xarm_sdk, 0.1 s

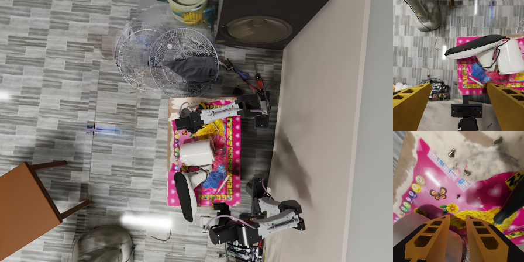R 371 -131 61, 5 10 -99, -68 -72 -10, 25. L 268 286 303, 44 1 -90, 0 -100 -1, 94. Camera 357 -47 1529, 0 -4 -100, -100 -4 0
right.set_servo_cartesian([371.2, -131.5, 60.9, -174.1, 1.8, -43.2])
right.set_gripper_position(227)
left.set_servo_cartesian([268.4, 285.6, 303.4, -179.1, -25.9, -0.1])
left.set_gripper_position(846)

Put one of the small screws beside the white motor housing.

right.set_servo_cartesian([384.3, -136.0, 46.7, -179.0, -0.4, -49.6])
right.set_gripper_position(237)
left.set_servo_cartesian([273.7, 286.5, 309.5, -179.2, -26.5, 0.0])
left.set_gripper_position(847)
